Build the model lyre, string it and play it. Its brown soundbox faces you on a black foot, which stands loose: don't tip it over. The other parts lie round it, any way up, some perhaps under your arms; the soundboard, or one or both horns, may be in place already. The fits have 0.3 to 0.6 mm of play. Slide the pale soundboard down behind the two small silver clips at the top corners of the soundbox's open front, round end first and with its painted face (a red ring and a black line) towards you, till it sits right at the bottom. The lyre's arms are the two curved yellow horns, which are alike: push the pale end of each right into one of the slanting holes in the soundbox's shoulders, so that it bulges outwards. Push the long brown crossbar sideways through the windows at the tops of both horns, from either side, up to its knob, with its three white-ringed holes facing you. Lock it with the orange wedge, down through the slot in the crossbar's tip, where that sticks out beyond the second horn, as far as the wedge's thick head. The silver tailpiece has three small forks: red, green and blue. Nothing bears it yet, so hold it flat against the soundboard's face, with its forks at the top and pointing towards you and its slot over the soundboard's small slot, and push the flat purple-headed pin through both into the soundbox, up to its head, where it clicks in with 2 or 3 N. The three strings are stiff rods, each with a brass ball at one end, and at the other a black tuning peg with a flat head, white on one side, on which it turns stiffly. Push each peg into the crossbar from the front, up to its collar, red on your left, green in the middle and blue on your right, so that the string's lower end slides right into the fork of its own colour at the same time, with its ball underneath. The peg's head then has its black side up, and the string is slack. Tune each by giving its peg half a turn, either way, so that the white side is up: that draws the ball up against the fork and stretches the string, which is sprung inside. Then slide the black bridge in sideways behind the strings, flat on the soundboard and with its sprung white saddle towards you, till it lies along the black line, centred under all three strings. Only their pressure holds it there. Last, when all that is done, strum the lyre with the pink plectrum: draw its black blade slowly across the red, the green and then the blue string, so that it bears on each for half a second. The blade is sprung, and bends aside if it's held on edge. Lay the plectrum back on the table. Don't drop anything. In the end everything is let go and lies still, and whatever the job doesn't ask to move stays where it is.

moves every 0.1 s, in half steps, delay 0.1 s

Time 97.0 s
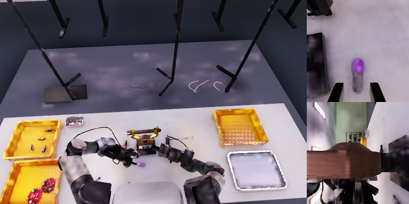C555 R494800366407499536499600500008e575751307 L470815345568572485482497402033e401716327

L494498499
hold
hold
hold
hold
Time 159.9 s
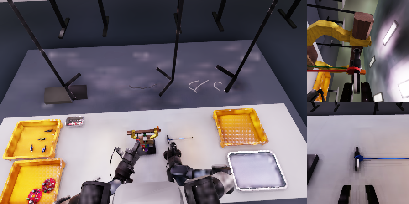C555 R529818371490549586599503510017e586747303 L477756356543492590485401498008e394748267

L499500506
L499500506
L501500504
L501500504
L499500506
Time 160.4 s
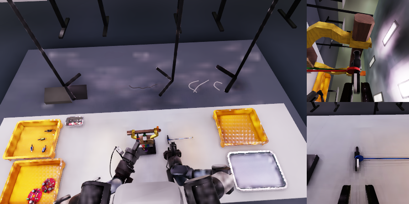C555 R529818371490549586599503510017e586747303 L477756357543492590485401498008e394749268

L499500506
L499500506
L499500506
L499500506
L499500506
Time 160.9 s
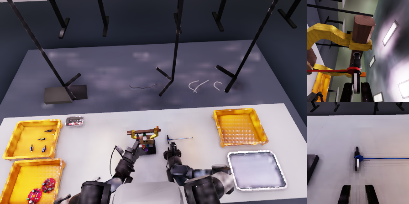C555 R529818371490549586599503510017e586747303 L477756358543492590485401498008e394749269

hold
L500500503
L499500506
L499500506
L499500506
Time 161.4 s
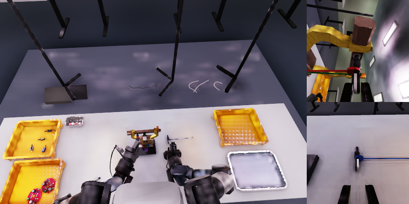C555 R529818371490549586599503510017e586747303 L477756359543492590485401498008e394749270

L499500506
L499500506
L499500506
L499500506
L499500506
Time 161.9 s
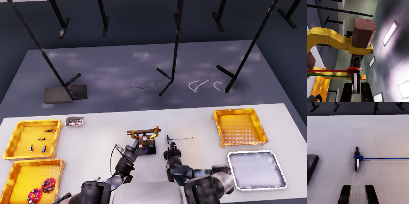C555 R529818371490549586599503510017e586747303 L477756360543492590485401498008e394749270

L499500506
L499500506
L499500506
L498500504
L500500500
